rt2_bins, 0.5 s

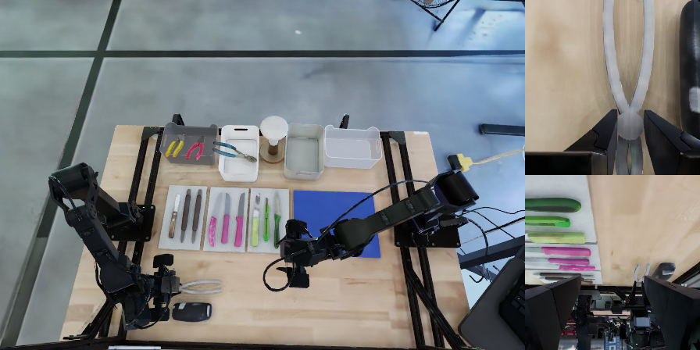R -120 -21 121, 1 65 -76, -100 0 -1, 65. L -205 282 31, 4 -48 -88, -100 -6 -1, 18. Camera -290 25 1024, 43 1 -90, 2 -100 0

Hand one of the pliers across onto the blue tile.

0 128 143 128 136 127 110 45 154 101 149 132 128 108 255
